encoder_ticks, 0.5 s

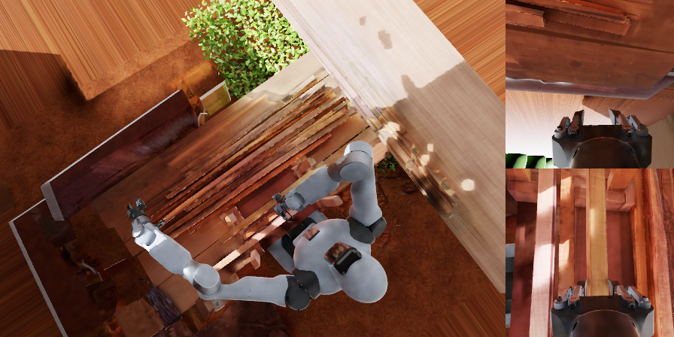R joints -108 -80 70 129 114 -23 7, 303 8 117, 16 22 -96, 98 -11 14, 38. L joints 144 48 -74 -33 59 -23 -13, 815 560 197, 76 8 -65, -11 99 -1, 46. Camera 377 91 1531, 10 -9 -99, -67 -74 -1
825,1136,2843,3516,3345,1781,2125,38,3681,2589,1204,1677,2719,1791,1902,46

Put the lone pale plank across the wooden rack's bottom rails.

752,1147,2847,3506,3316,1772,2170,0,3681,2589,1204,1677,2719,1791,1902,46
